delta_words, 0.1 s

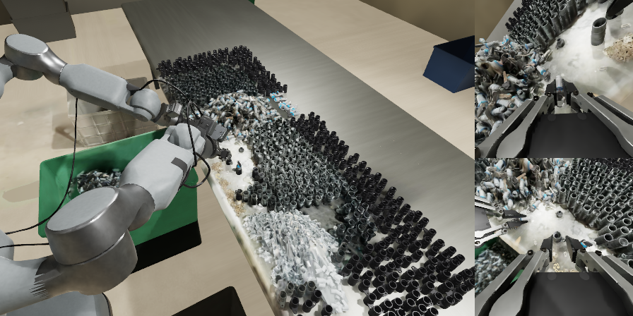R -39 707 698, 33 76 56, 86 1 -51, 27. L -86 753 811, 70 69 15, -22 41 -89, 12. Camera 765, 0 72 70, 100 0 0

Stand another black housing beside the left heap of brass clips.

R right 3 up 29 near 2 tipaway 0 close 1 L down 1 away 1 open 12
